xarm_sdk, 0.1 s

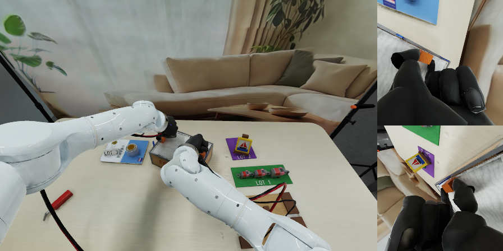R 524 -61 109, 18 -21 -96, -91 33 -24, 25, tips -5 -136 190, -4 -167 189, -20 -127 109, -5 -129 101, 11 -125 93. L 612 115 107, -4 32 -95, 84 -50 -21, 22, tips -22 120 189, -24 152 183, -33 122 110, -15 126 104, -3 128 97. Camera 82 -11 704, 72 1 -70, 0 -100 -1
right.set_servo_cartesian([523.5, -60.8, 108.9, -166.0, -7.5, -111.7])
right.set_gripper_position(218)
right.move_thumb(-5.1, -135.6, 190.3)
right.move_index(-4.3, -167.2, 189.2)
right.move_middle(-19.6, -127.0, 109.5)
right.move_ring(-4.9, -129.2, 101.3)
right.move_little(11.0, -124.5, 92.6)
left.set_servo_cartesian([611.7, 114.6, 106.9, -167.7, -14.3, 55.9])
left.set_gripper_position(198)
left.move_thumb(-22.0, 119.6, 189.2)
left.move_index(-24.4, 151.9, 182.9)
left.move_middle(-33.4, 122.1, 109.9)
left.move_ring(-14.8, 125.9, 104.4)
left.move_little(-2.9, 128.2, 97.2)

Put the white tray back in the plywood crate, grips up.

right.set_servo_cartesian([521.7, -61.9, 96.0, -166.2, -7.6, -111.7])
right.set_gripper_position(63)
right.move_thumb(-5.3, -135.8, 190.4)
right.move_index(-4.7, -167.7, 189.5)
right.move_middle(-19.7, -127.1, 109.4)
right.move_ring(-5.0, -129.3, 101.2)
right.move_little(10.9, -124.6, 92.5)
left.set_servo_cartesian([610.6, 115.5, 94.9, -167.5, -14.3, 56.0])
left.set_gripper_position(54)
left.move_index(-24.9, 152.7, 183.4)
left.move_middle(-33.5, 122.1, 109.8)
